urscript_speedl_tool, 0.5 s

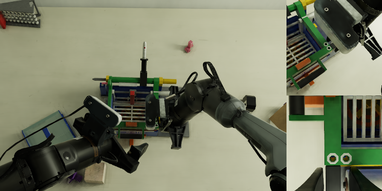R 87 762 263, -26 96 2, 1 -2 100, 27. L -16 623 189, 56 69 46, 75 -20 -62, 99. Camera 849, 3 91 42, 100 -4 0

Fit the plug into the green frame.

speedl(in_tool([-0.004, 0.004, -0.048, -0.01, 0.02, 0.02]), a=5) # right
rq_move(182) # right
speedl(in_tool([0.000, 0.000, 0.000, 0.00, 0.00, 0.00]), a=5) # left
rq_move(1) # left
